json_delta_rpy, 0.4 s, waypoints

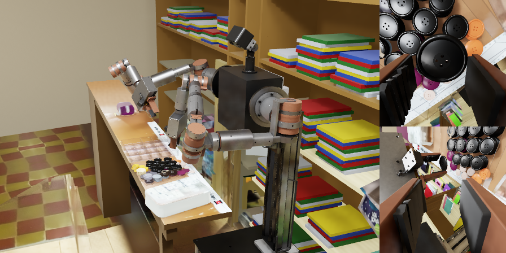R 404 -28 221, -23 73 -64, 21 -61 -77, 27. L 353 106 118, 11 -15 -98, -59 -80 5, 36. Camera 854 1680 797, -32 -88 -34, -94 34 0

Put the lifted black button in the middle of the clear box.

{"right": {"position": {"x": 0.2, "y": 0.0, "z": 0.1}, "grip": 0.36}, "left": {"position": {"x": 19.6, "y": -67.8, "z": 61.3}, "rotation": {"roll": -12.3, "pitch": -15.5, "yaw": -20.2}, "grip": 0.43}}
